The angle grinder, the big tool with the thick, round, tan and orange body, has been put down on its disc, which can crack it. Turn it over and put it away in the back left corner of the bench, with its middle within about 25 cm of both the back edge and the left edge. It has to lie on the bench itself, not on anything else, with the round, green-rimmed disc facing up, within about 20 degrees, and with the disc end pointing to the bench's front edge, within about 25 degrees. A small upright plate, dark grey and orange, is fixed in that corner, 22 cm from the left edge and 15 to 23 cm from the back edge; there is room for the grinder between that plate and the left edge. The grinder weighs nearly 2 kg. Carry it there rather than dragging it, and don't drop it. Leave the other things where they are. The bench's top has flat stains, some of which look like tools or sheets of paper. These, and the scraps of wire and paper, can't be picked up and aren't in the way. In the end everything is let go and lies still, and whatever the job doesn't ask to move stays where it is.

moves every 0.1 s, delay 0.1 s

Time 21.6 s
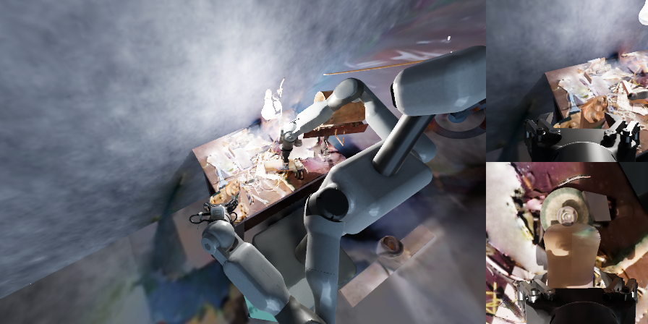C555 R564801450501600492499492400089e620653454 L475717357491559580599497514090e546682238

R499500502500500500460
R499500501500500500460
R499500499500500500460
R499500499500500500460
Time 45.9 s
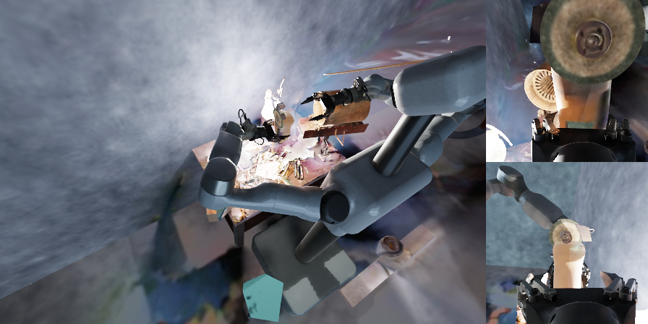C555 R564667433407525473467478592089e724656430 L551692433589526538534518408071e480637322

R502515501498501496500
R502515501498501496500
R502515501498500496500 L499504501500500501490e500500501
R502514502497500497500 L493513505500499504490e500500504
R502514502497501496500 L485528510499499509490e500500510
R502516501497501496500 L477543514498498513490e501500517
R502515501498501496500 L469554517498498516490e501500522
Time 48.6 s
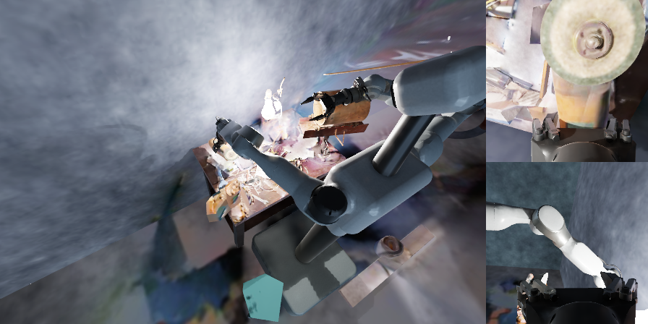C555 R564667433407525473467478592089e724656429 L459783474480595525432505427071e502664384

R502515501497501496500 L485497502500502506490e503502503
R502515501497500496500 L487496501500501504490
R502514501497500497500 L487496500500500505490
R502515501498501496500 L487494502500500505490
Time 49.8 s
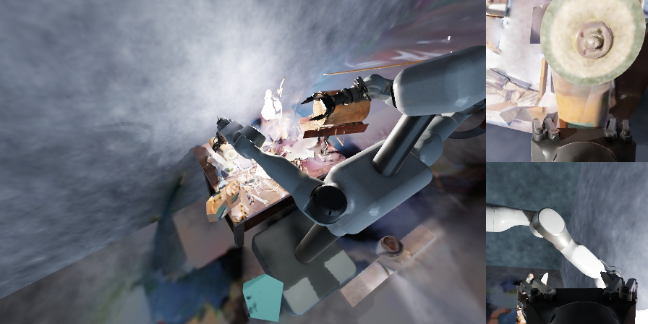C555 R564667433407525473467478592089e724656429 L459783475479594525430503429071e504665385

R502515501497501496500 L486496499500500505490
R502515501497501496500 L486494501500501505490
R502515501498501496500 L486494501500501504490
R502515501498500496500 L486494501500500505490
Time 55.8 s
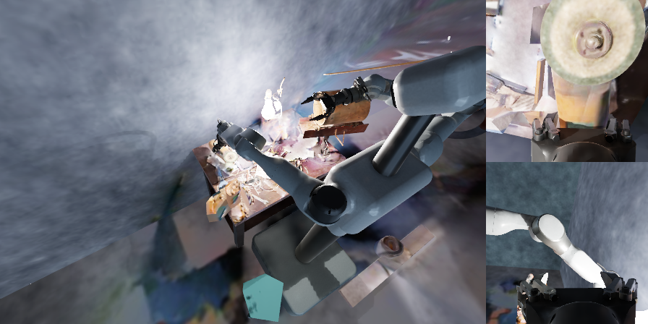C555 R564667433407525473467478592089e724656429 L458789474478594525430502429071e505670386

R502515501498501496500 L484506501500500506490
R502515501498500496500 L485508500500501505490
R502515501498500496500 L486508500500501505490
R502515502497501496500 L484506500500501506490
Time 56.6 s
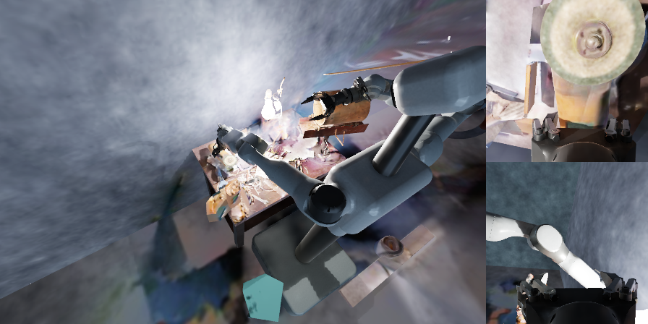C555 R564667433407525473468478592089e724656429 L456797474476594525430502429071e507678387

R502515500498500496500 L487502500500501505490
R502515501497501496500 L487501500500501505490
R502515501497501496500 L487500500500501505490
R502515501498501496500 L488499500500501505490
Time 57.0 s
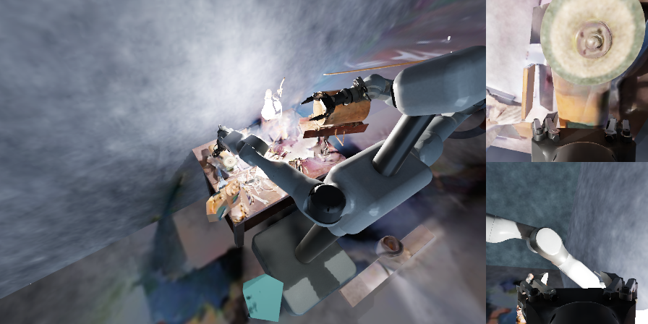C555 R564667433407525473468478592089e724656430 L456799474476594525430502429071e508680387

R502515501498500496500 L488499500500501505490
R502515501498500496500 L488499500500501505490
R502515501497501496500 L488500499500501504490
R502515501497501496500 L489501499500501504490
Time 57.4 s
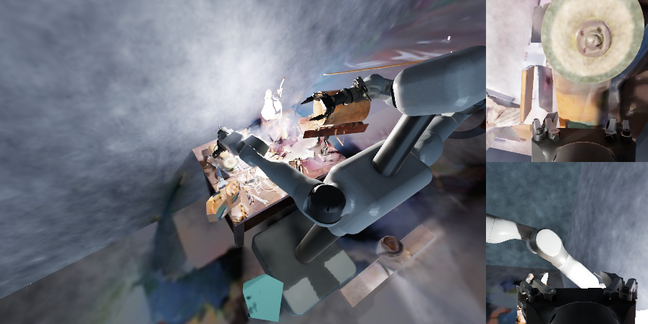C555 R564667433407525473467478592089e724656430 L456800474476594526430502429071e508681387

R502515501497501496500 L489502498500501505490
R502515501498500497500 L490504497499501505490
R502515501498500497500 L492506496499501504490
R502516501497501496500 L492507494499501504490
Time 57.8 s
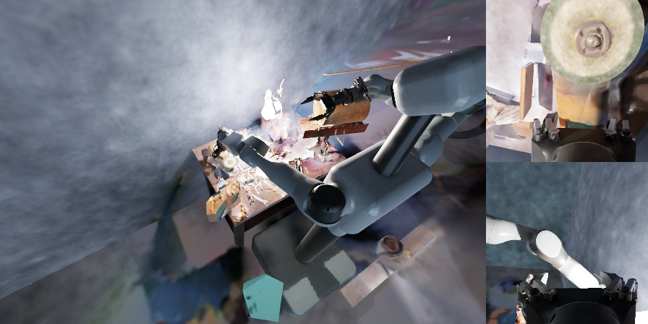C555 R564666433407524473467477592089e724656429 L456800474475593526430502429071e509682387

R502516502497501495500 L493508493499501504490
R502515501497501496500 L494508493498501503490
R502514501497501496500 L494508492498501503490
R502514501497501496500 L494508492498501503490
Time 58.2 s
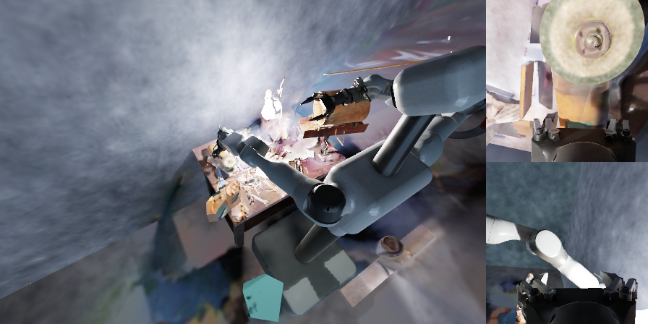C555 R564667433407525473468478592089e724656429 L455800475475593527430502428071e509682387

R502515501498500496500 L494508492498501503490
R502515501498500496500 L494508492498502503490
R502515501498501496500 L494508492498502503490
R501515501498501496500 L495508492498501503490
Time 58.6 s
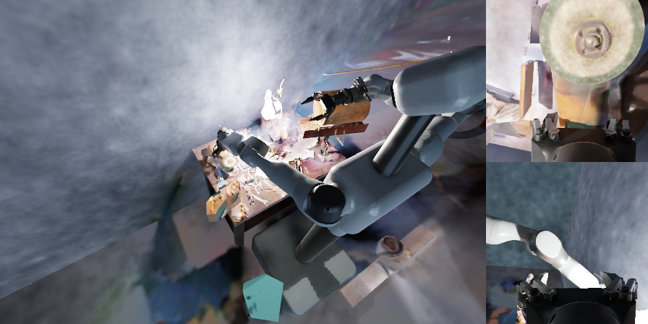C555 R564667433407525473467478592089e724656429 L455800475475593527430502428071e509682387

R502514501497501496500 L495508492498501503490
R502514501497500496500 L495508492498501503490
R502514501498500496500 L495508492498501503490
R502515502498501496500 L495508492498501503490
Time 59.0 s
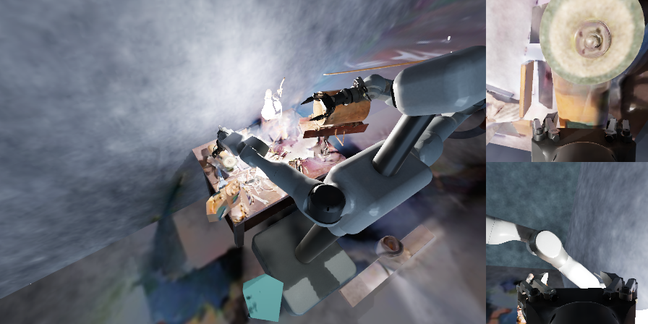C555 R564667433407525473467478592089e724656429 L455800475475593527430502428071e509682387

R502515501498501496500 L495508492498501503490
R502515501498501497500 L495508492498501503490
R502515501498501497500 L495508492498501503490
R502515501497500496500 L495508492498501503490
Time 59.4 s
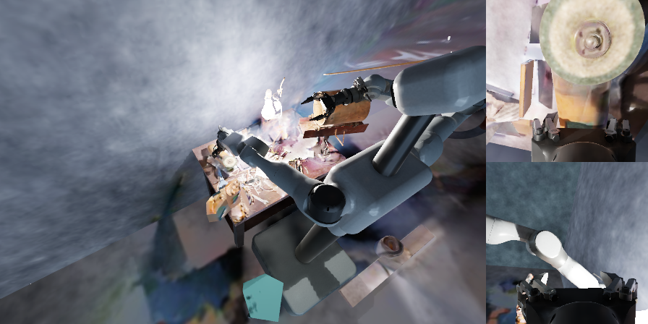C555 R564666433407524473468477592089e724656429 L455800475474593527430502428071e509683387

R501516501497500496500 L496508491497502502490
R501516502497501496500 L496508491497502502490
R502516501497501496500 L496508491498501502490
R502516500497501496500 L496508491498501503490
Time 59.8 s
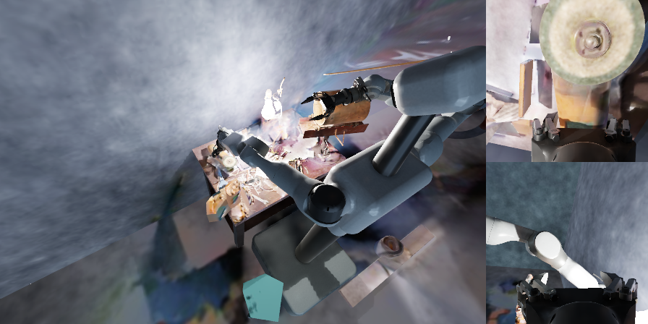C555 R564666433407524473468478592089e724656429 L455800475475593527430502429071e509683387

R502515501497501496500 L496508491498501502490
R502515501497500496500 L496508491497501502490
R502515501498500496500 L496508491497501502490
R502516501498501496500 L496507491498501502490
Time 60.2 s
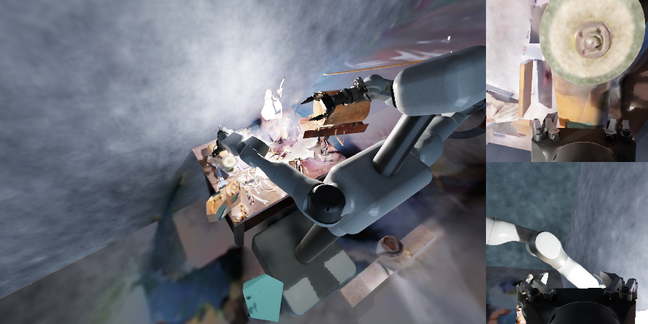C555 R564666433407524473468478592089e724656429 L455800475474593527430502429071e509683387

R502516501497501495500 L496507491498501502490
R502515501497501496500 L496508491498501502517
R502514501498500496500 L496508491498501502517
R502515501498500496500 L496507491497501502515
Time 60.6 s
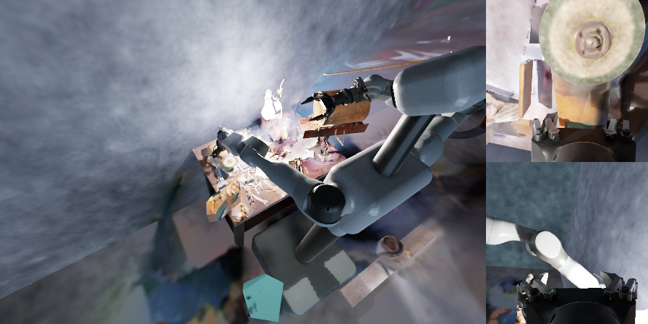C555 R564667433407524473468478592089e724656429 L455801475474593527430502429077e509683387

R502515501498501496500 L497505494498501502505
R502515501497501496500 L497505495498501502500
R502515501497501496500 L498505495498501502500
R502515501498500496500 L498505496499501502500
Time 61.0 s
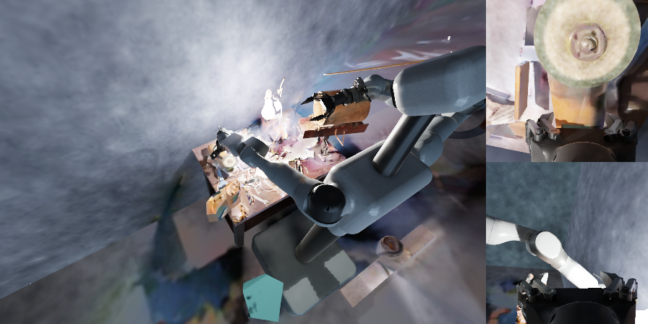C555 R564667433407525473468478592089e724656429 L454801474474593527430501428086e509683387

R502515502498500496500 L500499495
R501515502497501496500 L500493494
R501515501497501496500 L499488494498501502500
R502515500497501496500 L499488493
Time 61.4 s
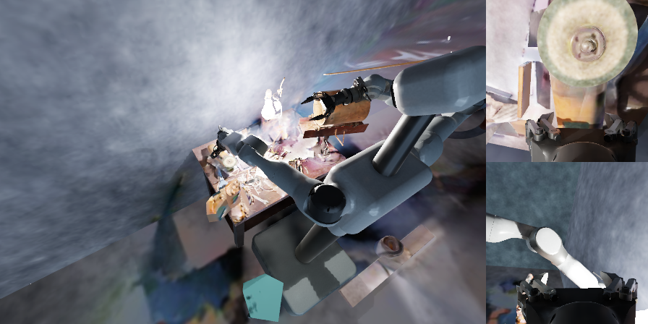C555 R564667433407524473468478592089e724656429 L455799474474593527430501428086e507679387

R502515500498500496500 L501489493
R502515501498500496500 L498494493
R502515501498501496500 L499495494
R502515501497501496500 L499493493
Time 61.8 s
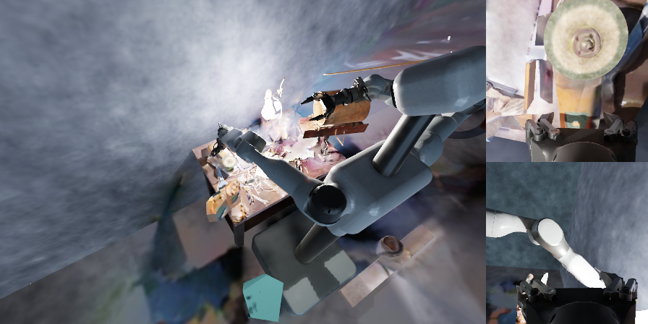C555 R564667433407524473468478592089e724656429 L456794473474593527430501429086e505672386

R502515501497500496500 L499488493
R502515501497500496500 L499488493
R502515501498501496500 L499490493
R502515501498501496500 L499490493
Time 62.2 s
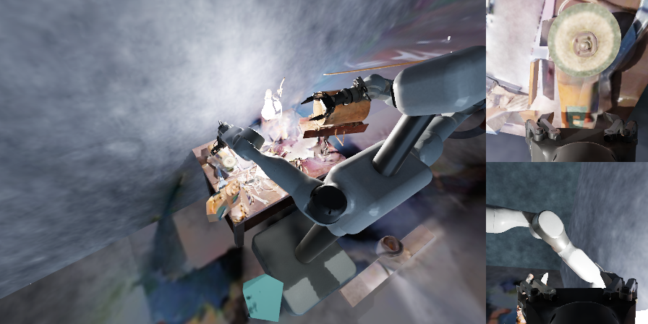C555 R564667433407524473467478592089e724656429 L457788472474593526430501429086e503666384

R502515501498501496500 L499489493
R502515501497501496500 L498493494e493494493
R502515501497501496500 L498494494e493495492
R502514501498500496500 L499493493
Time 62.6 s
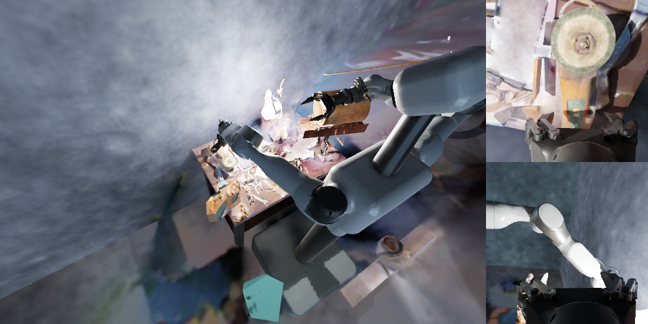C555 R564667433407525473468478592089e724656429 L457783472474593526430500429086e501662382

R502514501498500496500 L500490493
R501514502498501496500 L499488494
R501515501497501496500 L499489493
R502515501497501496500 L499489493
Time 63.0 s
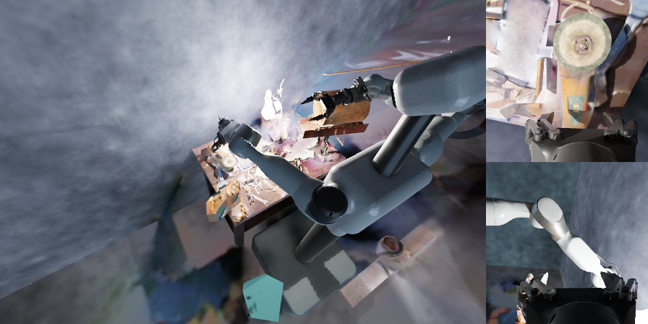C555 R564667433407525473468478592089e724656429 L458777471474593526430501429086e499657380

R502515500498500496500 L498492494
R502515500498500496500 L497498495
R502515501497500496500 L496503495
R502515501497501496500 L496505494
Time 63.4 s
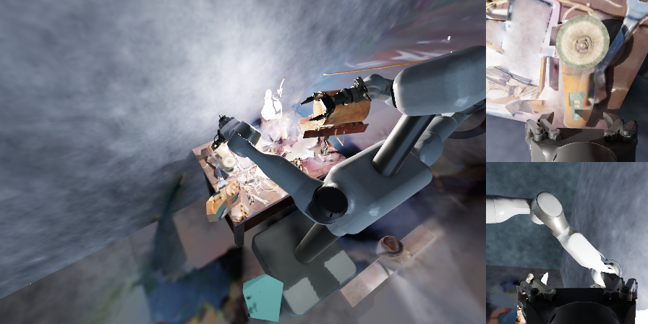C555 R564667433407525473467478592089e724656429 L459773471474593527430501429086e498654379

R502515501498501496500 L496505494
R502515501498501496500 L495504494
R502515501497501497500 L495504495
R502515501497500497500 L495504495
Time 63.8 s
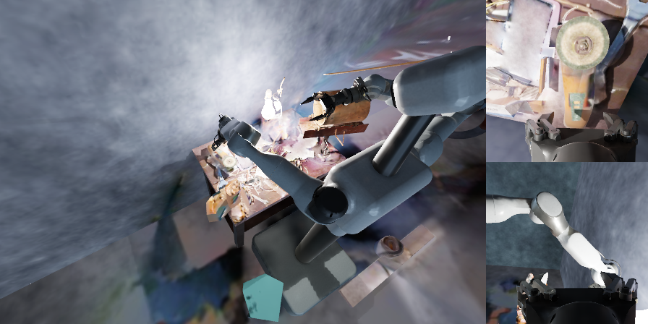C555 R564667433407525473468478592089e724656429 L459774470474593527430501429086e498654379

R502516501497500496500 L495504495
R502516502498501495500 L495504495
R502516501498501495500 L495504495
R501514501498501496500 L496504496
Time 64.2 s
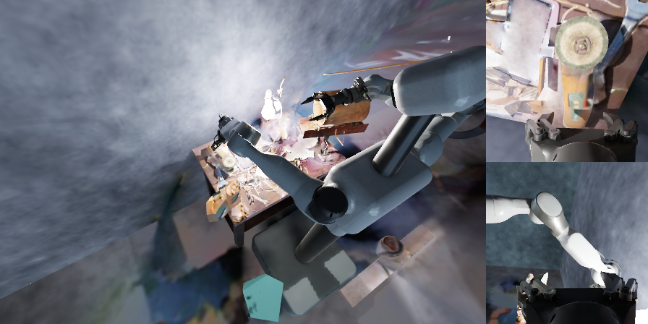C555 R564667433407525473468478592089e724656429 L459774470474593526430500429086e498654379

R501514501498500496500 L498503497
R502515500497500496500 L499502498
R502515501497501496500
R502515501497501496500
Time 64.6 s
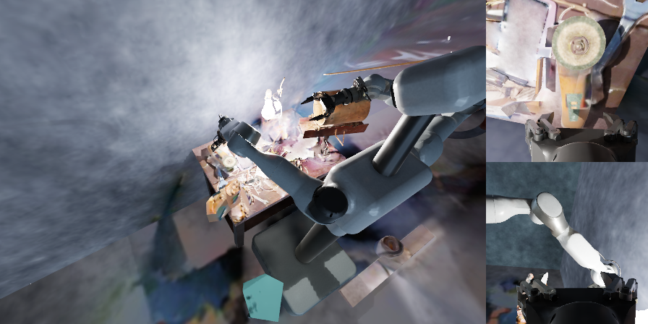C555 R564667433407525473467478592089e724656430 L458774469473593526430499429086e498654379

R502515501498501496500
R502515501498500497500
R502515501498500497500
R502516501497501496500
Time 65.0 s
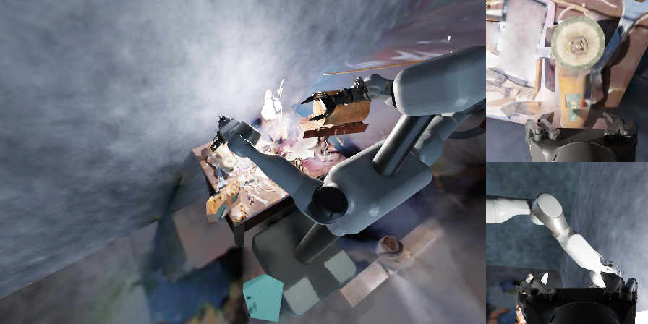C555 R564666433407524473467477592089e724656430 L458774469473593526430499429086e498654379

R502516501497501495500
R502515501497501496500
R502514501497501496500
R502514501497500496500
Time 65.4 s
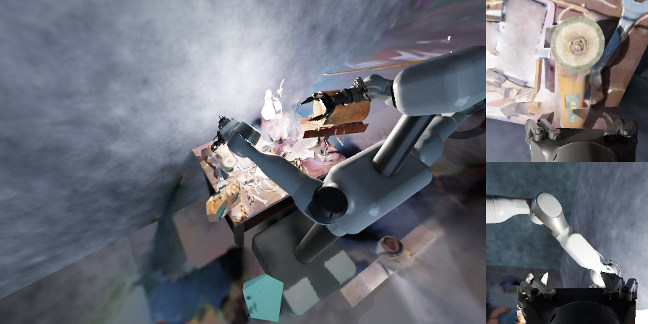C555 R564667433407525473468478592089e724656429 L458775469473593526430499429086e498654379

R502514501498500496500
R502515501498501496500
R502515501498501496500
R502515501498501496500
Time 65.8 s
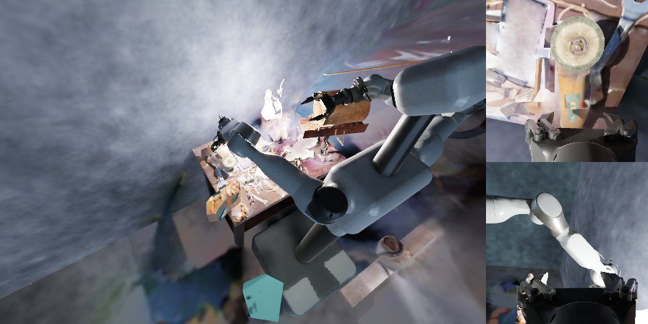C555 R564667433407525473468478592089e724656430 L458775469473593526430499429086e498654379

R502514501498500496500
R502514501497500496500
R502514501497501497500
R502515501498501497500
R502516501498501496500
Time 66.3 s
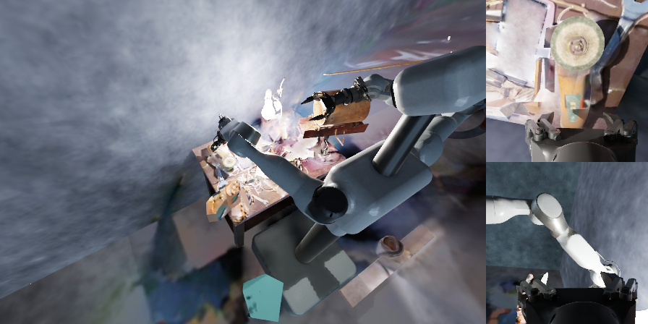C555 R564666433407524473468478592089e724656429 L458775469473593526430499429086e498654379

R501516501497501496500
